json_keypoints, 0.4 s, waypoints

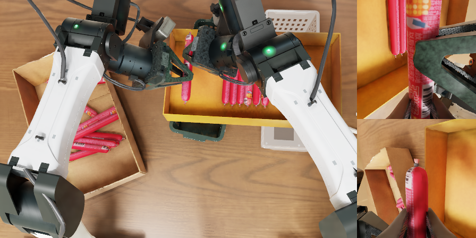R 418 37 224, 26 66 -70, -6 -72 -70, 16. L 372 46 224, -6 -79 -61, -1 -61 79, 16. Camera 144 -3 875, 21 9 -97, 2 -100 -9
{"right": {"points": [386.7, -42.4, 308.6, 419.5, 49.9, 236.9, 417.4, 24.0, 211.7]}, "left": {"points": [379.0, 141.7, 296.5, 371.8, 35.5, 238.1, 372.3, 57.5, 209.4]}}

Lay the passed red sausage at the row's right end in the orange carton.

{"right": {"points": [385.6, -42.8, 308.6, 418.2, 47.3, 234.8, 416.4, 25.7, 213.8]}, "left": {"points": [379.0, 141.6, 296.5, 371.6, 29.4, 246.2, 372.4, 63.6, 201.3]}}
